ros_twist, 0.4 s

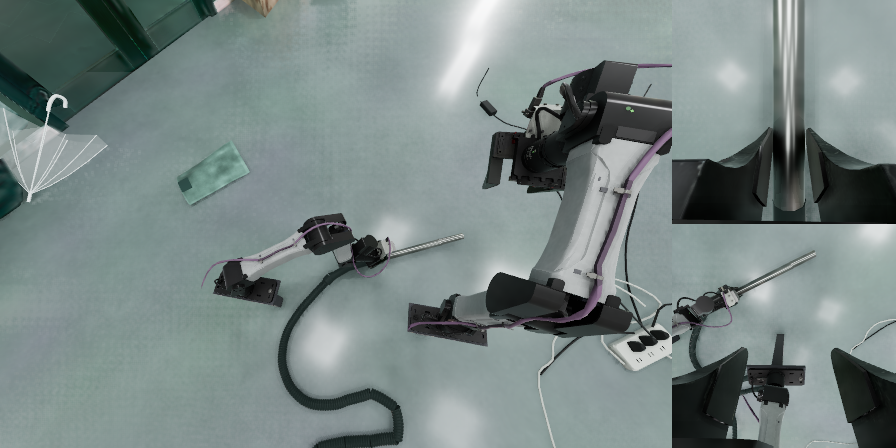R 276 -353 630, 44 2 -90, 0 -100 -2, 87. L 257 -115 57, 32 -70 -64, -91 -41 0, 34. Camera -91 -81 1105, 42 17 -89, 18 -98 -10

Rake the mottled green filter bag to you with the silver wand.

right_twist: {linear: {x: 0.000, y: 0.000, z: 0.000}, angular: {x: 0.00, y: 0.00, z: 0.00}}
right_gripper: {position: 0.087}
left_twist: {linear: {x: 0.005, y: -0.001, z: 0.003}, angular: {x: 0.01, y: -0.01, z: 0.01}}
left_gripper: {position: 0.000}
